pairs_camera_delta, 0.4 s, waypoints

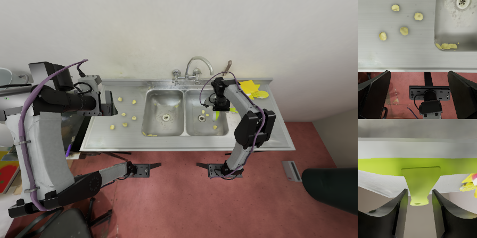R 329 -70 699, 34 35 87, 18 -94 31, 36. L -342 -35 476, -1 -11 99, 100 1 1, 87. Camera 883, 0 -38 -93

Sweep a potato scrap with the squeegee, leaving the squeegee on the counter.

R: position x=-126 y=+45 z=-53 rotation rx=+7.0 ry=-16.0 rz=+33.9 grip=-36 | L: position x=+72 y=+0 z=+11 rotation rx=+20.3 ry=+11.9 rz=+21.2
